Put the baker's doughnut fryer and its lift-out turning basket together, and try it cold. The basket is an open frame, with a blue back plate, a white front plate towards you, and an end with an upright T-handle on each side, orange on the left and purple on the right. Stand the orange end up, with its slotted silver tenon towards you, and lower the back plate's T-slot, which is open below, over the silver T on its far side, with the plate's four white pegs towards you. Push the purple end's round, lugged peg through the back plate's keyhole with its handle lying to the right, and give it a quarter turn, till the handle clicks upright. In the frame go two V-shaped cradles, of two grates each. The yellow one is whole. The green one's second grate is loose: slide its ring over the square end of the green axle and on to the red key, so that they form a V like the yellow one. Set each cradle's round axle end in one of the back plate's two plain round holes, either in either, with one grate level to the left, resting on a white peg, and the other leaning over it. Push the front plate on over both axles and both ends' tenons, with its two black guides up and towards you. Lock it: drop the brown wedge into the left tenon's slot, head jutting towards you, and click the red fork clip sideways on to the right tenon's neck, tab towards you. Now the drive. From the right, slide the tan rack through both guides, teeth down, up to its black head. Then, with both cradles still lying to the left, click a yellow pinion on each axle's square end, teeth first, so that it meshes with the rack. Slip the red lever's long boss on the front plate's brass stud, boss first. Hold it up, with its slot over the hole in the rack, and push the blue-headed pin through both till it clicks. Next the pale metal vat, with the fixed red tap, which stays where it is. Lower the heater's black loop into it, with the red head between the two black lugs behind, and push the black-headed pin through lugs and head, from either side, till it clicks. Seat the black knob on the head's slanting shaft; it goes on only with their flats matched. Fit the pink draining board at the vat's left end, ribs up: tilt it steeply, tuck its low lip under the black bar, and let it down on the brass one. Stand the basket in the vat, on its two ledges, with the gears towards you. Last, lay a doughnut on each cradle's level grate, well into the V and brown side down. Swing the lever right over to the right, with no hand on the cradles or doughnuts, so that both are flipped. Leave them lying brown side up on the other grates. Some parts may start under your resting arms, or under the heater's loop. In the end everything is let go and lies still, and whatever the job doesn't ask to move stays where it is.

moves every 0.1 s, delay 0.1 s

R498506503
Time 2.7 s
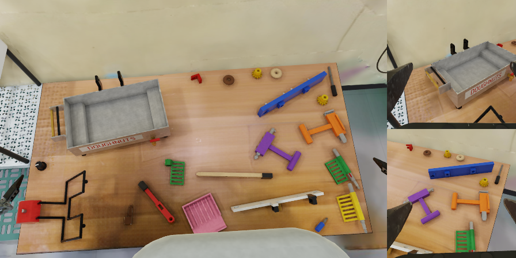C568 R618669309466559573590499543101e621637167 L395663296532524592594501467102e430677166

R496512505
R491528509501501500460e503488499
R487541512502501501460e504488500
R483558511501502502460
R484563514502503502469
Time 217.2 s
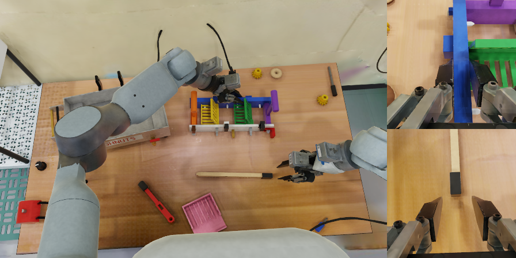C568 R568731308450586503502498600036e649619241 L545731373571571501502500400016e442649302

R489519499500500501500
R492516499
R493513500
R493511500
R495507500
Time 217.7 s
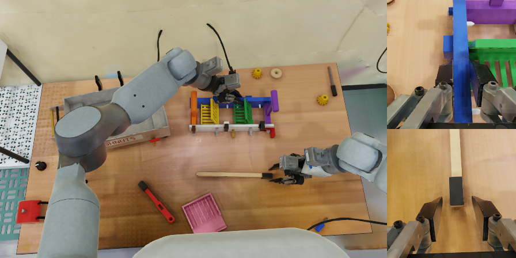C568 R564739308449586503503498600036e648623246 L545731373571571501502500400016e442649302

R498504499
R499502499500500500464
R499502500500500500464
R498501500500500500476
R498501500500500500485
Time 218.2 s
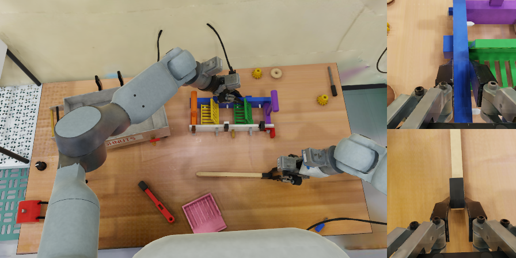C568 R563740308449586503502498600015e648624247 L545731373571571501502500400016e442649302

R499501500500500500485
R499501500500500500485
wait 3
R499494500
R499488499
R503476502
R506467506
R524468518
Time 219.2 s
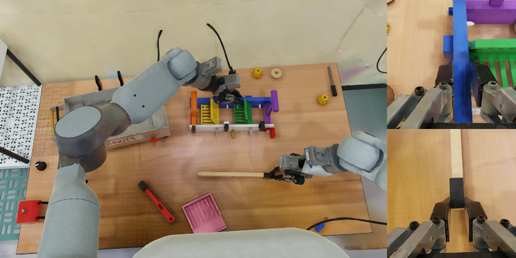C568 R564735307450586502502499600015e648622245 L545731373571571501502500400016e442649302

R540473525501499500490
R555483533
R559490536501500500490
R561496536
R561498537500500499490
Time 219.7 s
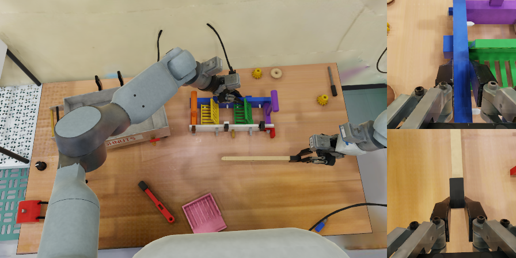C568 R585726320449586500499499600015e648620244 L545731373571571501502500400016e442649302

R560501537
R560503539
R554504535
R548504532501501499490
R536503529
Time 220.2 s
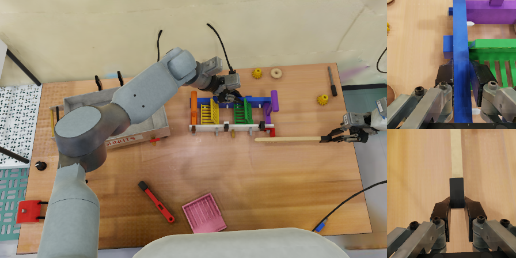C568 R612728337450587499498500600015e645625256 L545731373571571501502500400016e442649302

R528502527e488504531
R517501522e490501525
R510501515
R503500508
R500499503
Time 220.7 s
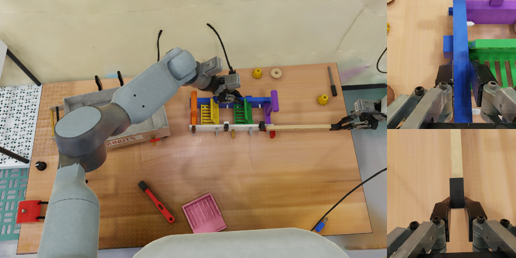C568 R621729347451587500499500600015e640627267 L545731373571571501502500400016e442649302

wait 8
R501499500
R502499500500500501490
R500499500
R498501500
R495501500
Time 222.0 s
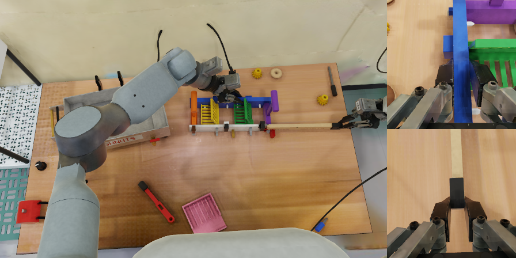C568 R621728347450586500498499600015e640627268 L545731373571571501502500400016e442649302

R495501500
R497501500
R496500500e499494503
R496500500e499493503
R496501499
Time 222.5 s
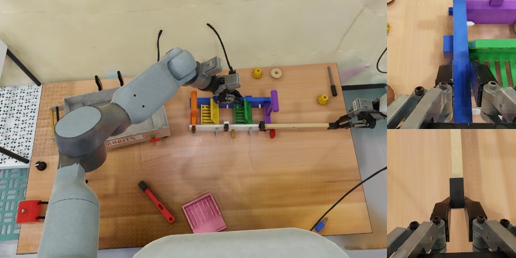C568 R619728348449586500499499600015e640626268 L545731373571571501502500400016e442649302

R496501500
R495501500
R495500500
R495500500
R495501500
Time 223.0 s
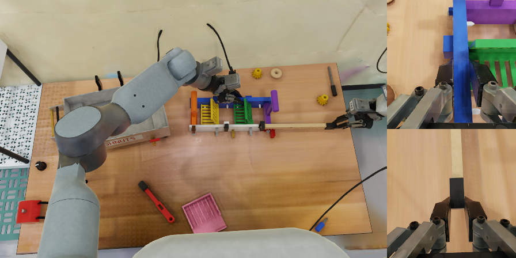C568 R617728347449586500499499600015e640625268 L545731373571571501502500400016e442649302

R495501500
R498501500
Re499496503
Re499496503
hold
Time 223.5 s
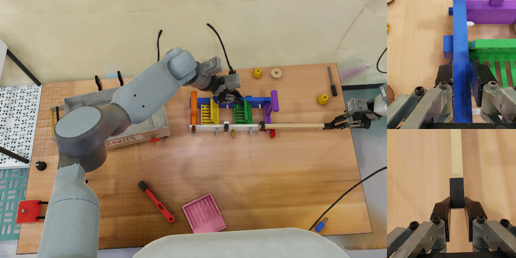C568 R616729347449586500499499600015e640624268 L545731373571571501502500400016e442649302

hold
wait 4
R494500500
R488500500
R489499500
R490499499
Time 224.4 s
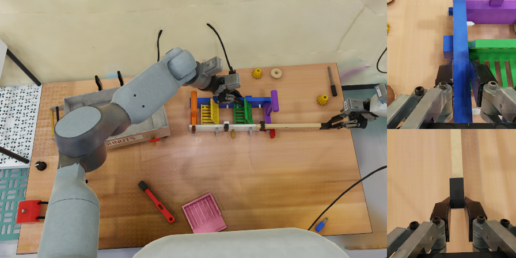C568 R612729348449586500498499600015e640624268 L545731373571571501502500400016e442649302

R489499499
R486498500
R486498500
R486498500
R486499499
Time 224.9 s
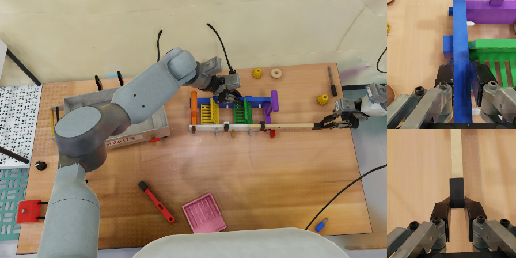C568 R606729347450586500499499600015e641623268 L545731373571571501502500400016e442649302

R485499500
R486498500e499494503
R486498500e499494503
R485499500
R484499500
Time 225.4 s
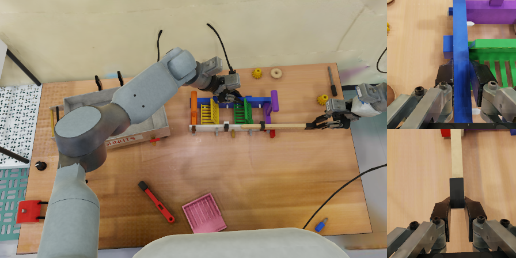C568 R599729347450586500499499600015e641621268 L545731373571571501502500400016e442649302

R484498500
R484498500
R484498500
R486499500
R487499500
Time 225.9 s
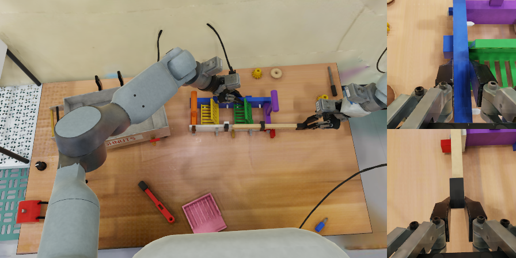C568 R592729347450586500499499600015e640621268 L545731373571571501502500400016e442649302

R487498500
R486498500
R485498500500499502490
R484498500500499504490
R483498500500500506490
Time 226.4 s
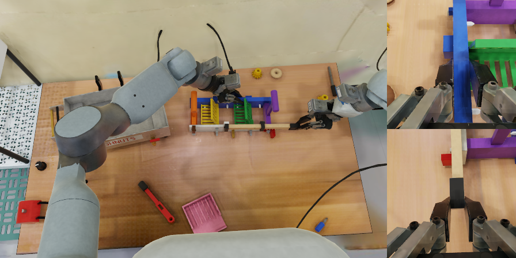C568 R586729347449586500499499600015e640621269 L545731373571571501502500400016e442649302

R483499501500500507490
R485499501500499506490
R485498501500499506490
R482498500500500506490
R482498500500500506490
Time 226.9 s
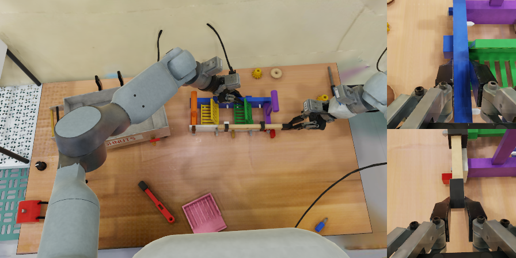C568 R579729347440580499498500600015e639623271 L545731373571571501502500400016e442649302

R486498500500500505490
R488499501500499504490
R489499501500499504490
R490498500500500504490
R488498500500500504490
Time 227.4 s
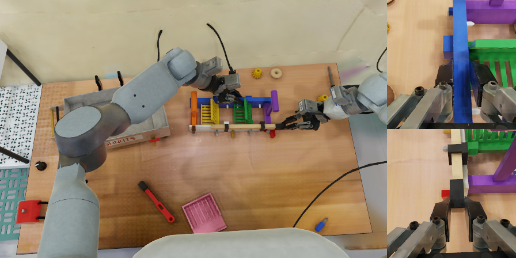C568 R574728347435576499498500600015e638625272 L545731373571571501502500400016e442649302

R488499500501500503490
R490499500501500503490
R491498500500500503490
R492499500
R492499500500499503490
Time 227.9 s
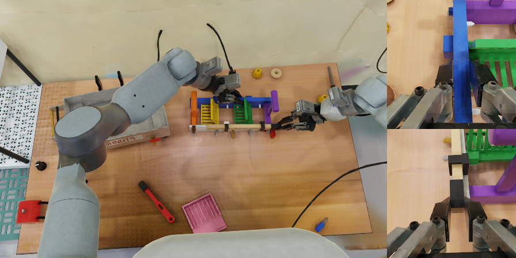C568 R570728347432573499499500600015e638626272 L545731373571571501502500400016e442649302

R494499500
R495499500
R493499500
R491499500
R490499500500500502490
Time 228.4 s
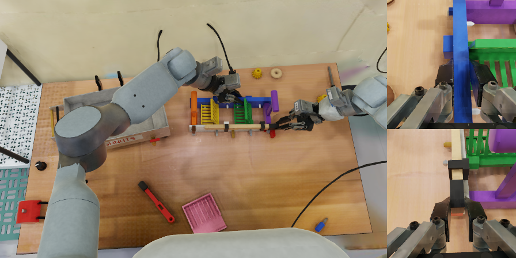C568 R568728347430572499498500600015e637627273 L545731373571571501502500400016e442649302

R493499500
R494499500
R493499500
R492499500
R493499500
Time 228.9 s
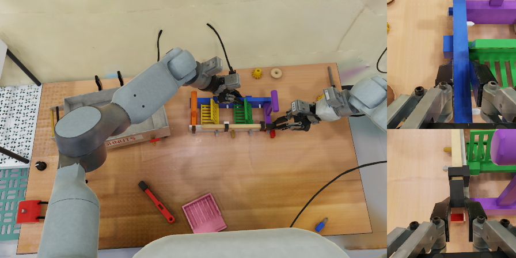C568 R566728347430571499498500600015e637627273 L545731373571571501502500400016e442649302

R496499500
R498499500
R498499500
R498499500
R498499499
R498499499
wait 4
R499499500
R500500500
R500500500500500500522
R500499500500500500522
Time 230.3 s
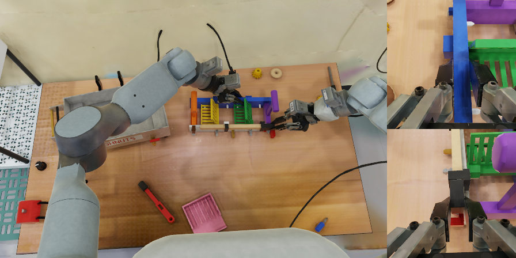C568 R565728346429571499499500600016e637627273 L545731373571571501502500400016e442649302

R501500500500500500518
R504501501500500499506
R504501501
R504501501
R504501501
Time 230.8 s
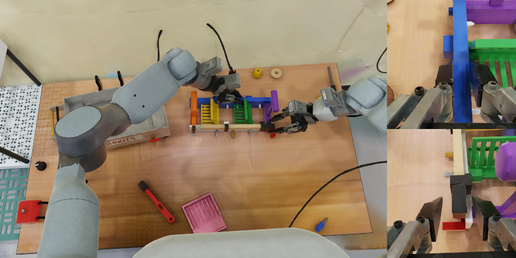C568 R563728346429570499498500600036e637627273 L545731373571571501502500400016e442649302

R504501501
R504501501
R505501502
R505501502
R504501501
R503501501
R503501501
R503501501
R508497501
R512493501
R520485501
R525478502
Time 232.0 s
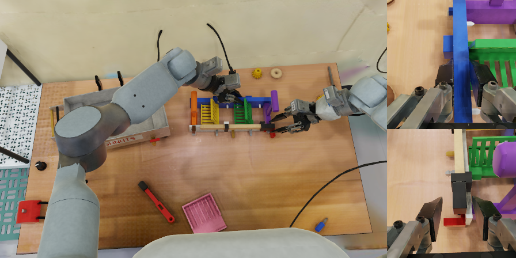C568 R566726346429571498497500600036e638626273 L545731373571571501502500400016e442649302

R526476515502507500507
R525478526504511500507
R519486543504518500505
R512492558504525501500
R504501562502527501500
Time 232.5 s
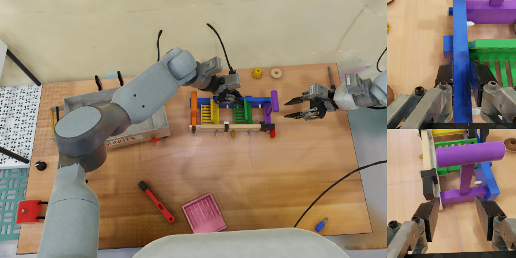C568 R576716360430570516518496598042e640623269 L545731373571571501502500400016e442649302

R498508560499527500500
R492514558498525500500
R489516557498524501500
R489520547497519501500
R489521538497514500500
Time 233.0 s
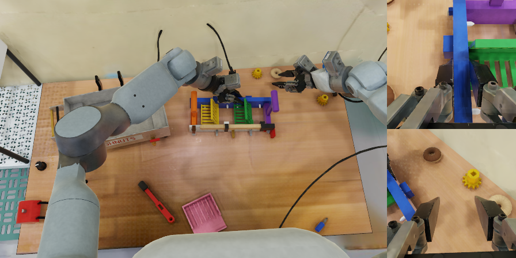C568 R570722392444570546562499578042e633629279 L545731373571571501502500400016e442649302

R496516526498509500500
R498511516499505500500
R504506508
R503503502
R504501501
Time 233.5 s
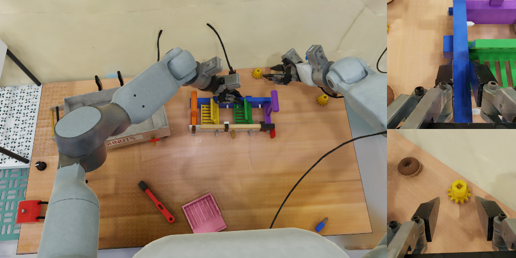C568 R567727400448570549569500573042e628633285 L545731373571571501502500400016e442649302

R504501501
R503501501
R503501500
R503501500
R503501500
R503501500
R503501501
R502501501
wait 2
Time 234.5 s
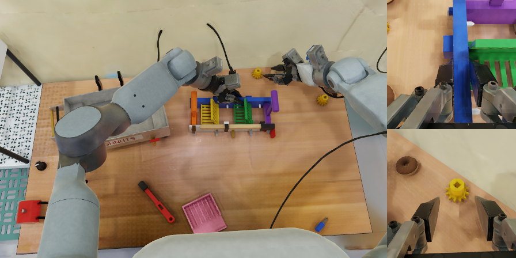C568 R568727400449571549569500572042e627633285 L545731373571571501502500400016e442649302

hold
R498503503
R495507505
R491512509500501500500
R490516512
R490515511
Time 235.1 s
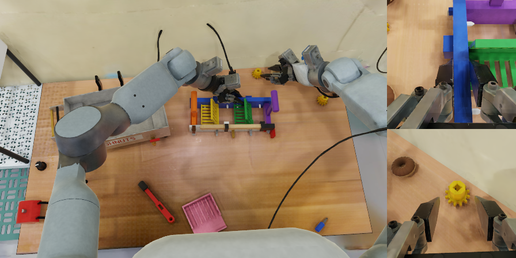C568 R565730403449571549570500572042e624635288 L545731373571571501502500400016e442649302

R493513510500501500500
R496510508
R496508507
R498505505
R499502503
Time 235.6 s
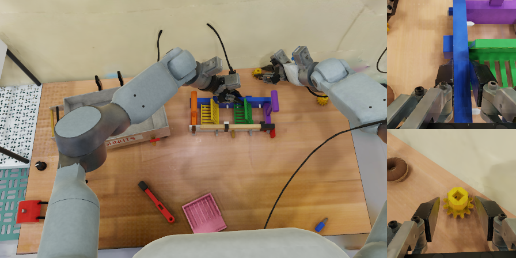C568 R561736406450571550570500571042e619639292 L545731373571571501502500400016e442649302

R500501501500500500460
R500500501500500500460
R499500500500500500469
R499500500500500500479
R499500500500500500479
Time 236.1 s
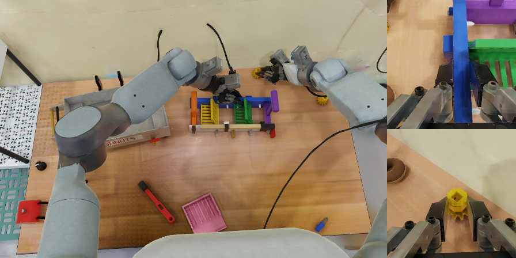C568 R561736407450571550571500571022e618639292 L545731373571571501502500400016e442649302

R499500500500500500479
R499493500
R499487500
R500473499502499500490
R501463499503498499490
R498450492506494494490
R495441486510490490490
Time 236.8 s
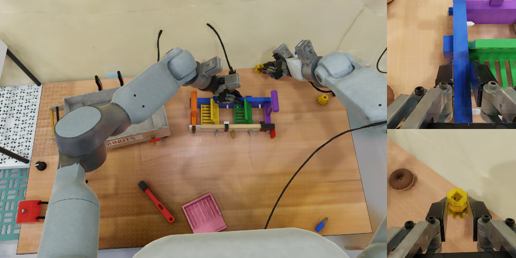C568 R562726406451571551569497572022e623633289 L545731373571571501502500400016e442649302

R491439474513486487490
R488443464515483484490
R485452455517481483490
R484459451518480482490
R484473445518480482490
